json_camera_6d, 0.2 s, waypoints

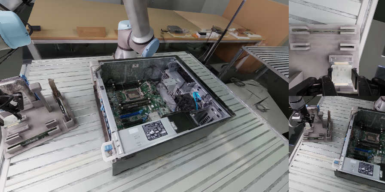R -452 77 423, -17 65 74, -77 37 -51, 40. Camera 500, 18 -66 -73
{"arm": {"position": [-0.452, 0.077, 0.423], "rotation": [0.609, 0.658, -0.443, -0.774, 0.371, -0.513], "gripper": 0.040}}

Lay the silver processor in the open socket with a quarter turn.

{"arm": {"position": [-0.453, 0.076, 0.421], "rotation": [0.604, 0.655, -0.453, -0.777, 0.359, -0.518], "gripper": 0.000}}
